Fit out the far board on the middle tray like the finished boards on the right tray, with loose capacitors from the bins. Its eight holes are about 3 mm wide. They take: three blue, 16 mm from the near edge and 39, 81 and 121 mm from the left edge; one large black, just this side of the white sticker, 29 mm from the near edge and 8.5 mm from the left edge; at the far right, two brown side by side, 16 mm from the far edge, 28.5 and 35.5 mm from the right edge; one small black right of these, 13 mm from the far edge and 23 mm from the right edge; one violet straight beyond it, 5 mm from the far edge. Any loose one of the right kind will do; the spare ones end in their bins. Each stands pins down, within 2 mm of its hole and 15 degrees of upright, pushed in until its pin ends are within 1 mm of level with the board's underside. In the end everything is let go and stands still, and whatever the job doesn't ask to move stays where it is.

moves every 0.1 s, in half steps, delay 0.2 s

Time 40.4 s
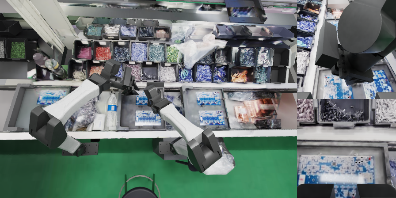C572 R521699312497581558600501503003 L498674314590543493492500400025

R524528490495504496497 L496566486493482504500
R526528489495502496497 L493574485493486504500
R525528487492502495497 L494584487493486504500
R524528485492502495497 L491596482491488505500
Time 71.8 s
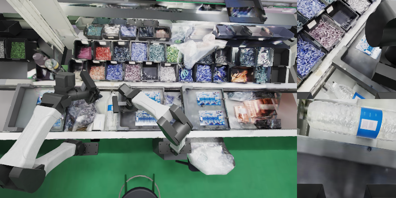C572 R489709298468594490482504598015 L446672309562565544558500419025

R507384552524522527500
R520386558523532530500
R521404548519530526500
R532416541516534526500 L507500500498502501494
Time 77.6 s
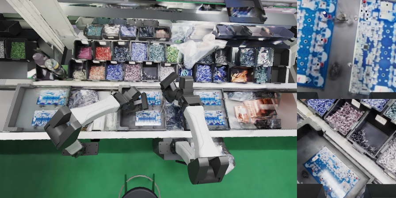C572 R536678316451570552572499570015 L488709297539592505516499401018

L513484513
L513484513
L511488510
L506494506
L502496503
hold
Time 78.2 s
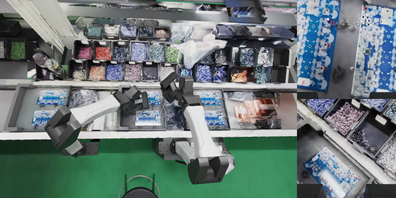C572 R536678316451570552572499570015 L489707298541591507516500401018

hold
hold
hold
L498502501
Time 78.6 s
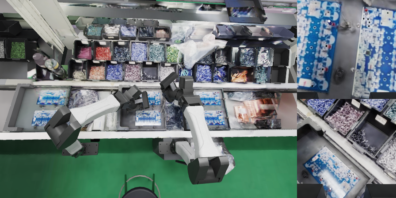C572 R536678316451570552572499570015 L490707298541591507516500401018

hold
L498506501
L498510501
L498514501
L496516500
L493518497
L492518495
L490518492
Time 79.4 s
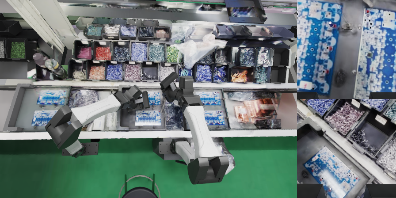C572 R536678316451570552572499570015 L491708299542590508516501401018

L488518491
L488516491
L488516491
L488516491
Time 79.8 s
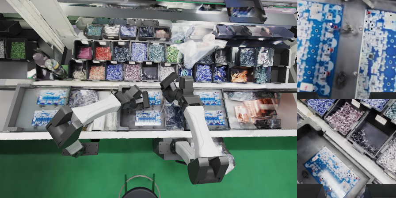C572 R536678316451570552572499570015 L491708300542590508516501401018

L486516490496500505500
L488516489
L489514490
L491510494
L495504496
L495504496
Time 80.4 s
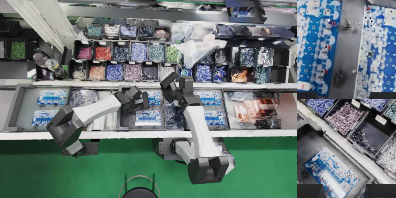C572 R536678316451570552572499570015 L490709299541591507516501401018

L495504496
L495504496
L495504496
L497504495
L497504495
L495504496
L495504496
L495504496
L495504496
L495502496
L498496497
L499492498
L496486498
L496482498
L493480497
L493480497
L493480497
L494480499
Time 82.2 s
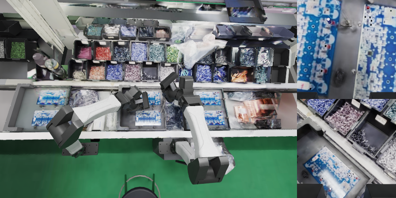C572 R536678316451570552572499570015 L490709299541591507516500401018

L494480499
L494480499
L494480499
L499480503
L504480507
L505482509504500495500
L505486509
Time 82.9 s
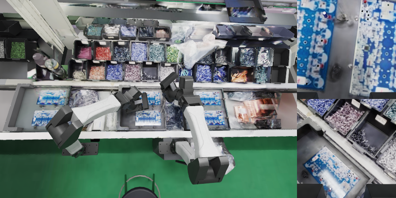C572 R536678316451570552572499570015 L488709297539592505516499401018

L504492507
L505494504
L505496504
L505496504
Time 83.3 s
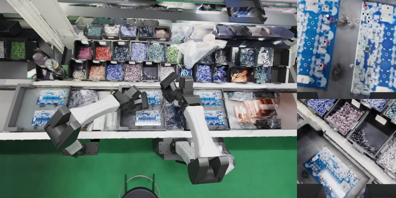C572 R536678316451570552572499570015 L488707298540592506516499401018

L505496504
L505496504
L505496504
L505496504
L504496502
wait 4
L502502499
L503504501500498500500
L504508500
L504512500
L504518500
L502520496
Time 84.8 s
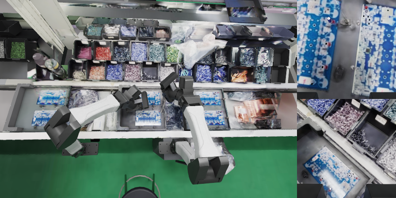C572 R536678316451570552572499570015 L489707298540591507516500401018

L499524494
L496526490
L495526491495498503500
L494526490495498503500
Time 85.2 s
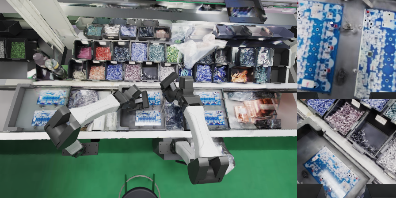C572 R536678316451570552572499570015 L490707299542590508516502401018

L493528488494498506500
L492528486494498506500
L489528486494498506500
L489528486494498506500
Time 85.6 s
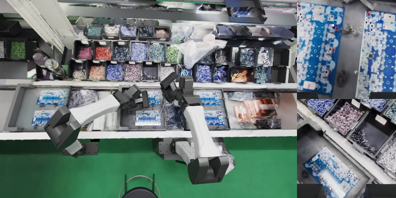C572 R536678316451570552572499570015 L491706300543590509516502401018

L487528487493498507500
L488524489494498506500
L492518491496498505500
L494508494
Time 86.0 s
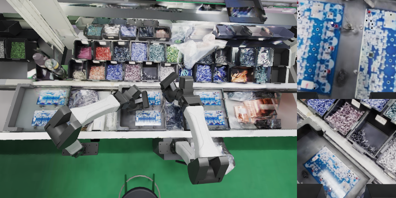C572 R536678316451570552572499570015 L490708299542590508517501401018

hold
hold
hold
hold
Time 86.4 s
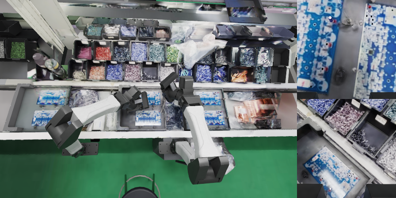C572 R536678316451570552572499570015 L489709299541591508518500402018

hold
hold
L500502500500500500482
L500504500500500500482
L499502498498500501495
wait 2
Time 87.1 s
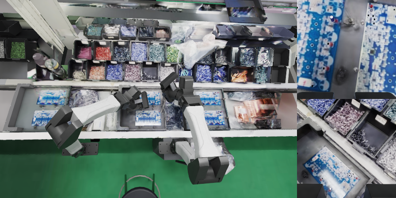C572 R536678316451570552572499570015 L489709299541591508518501402001

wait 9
L502498499
L500482500
L501466502499502498499
L504442507
L513418513506502491499
L523426526510502486499
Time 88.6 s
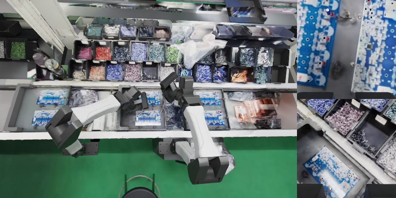C572 R536678316451570552572499570015 L486709297536593505518498402001

L528440534514500484499
L523458530514500484499
L520468528512500485499
L519474526513500487499
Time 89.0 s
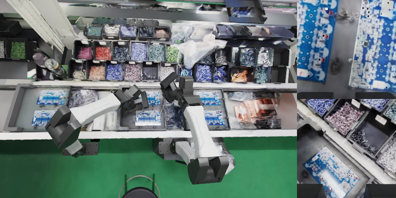C572 R536678316451570552572499570015 L486706296534594503518496402001

L515478524510500489499
L512486519508502490499
L509492518508502490499
L507494515507502493499
